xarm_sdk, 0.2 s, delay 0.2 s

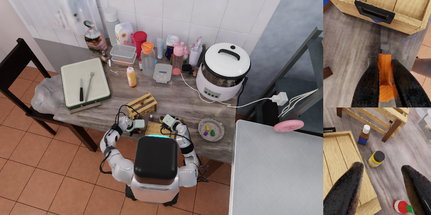R 361 -42 121, 62 53 -58, 77 -54 34, 47. L 321 135 26, 6 -42 -90, -99 -13 0, 15. Camera -176 -20 1191, 51 1 -86, 6 -100 2
right.set_servo_cartesian([360.5, -41.6, 121.4, 149.6, -48.2, 78.6])
right.set_gripper_position(513)
left.set_servo_cartesian([320.5, 134.6, 25.9, -179.8, -25.2, -82.7])
left.set_gripper_position(162)

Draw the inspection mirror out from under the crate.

right.set_servo_cartesian([386.0, -32.8, 99.8, 170.9, -47.8, 50.7])
right.set_gripper_position(524)
left.set_servo_cartesian([314.7, 189.6, 24.6, -180.0, -25.4, -69.8])
left.set_gripper_position(0)
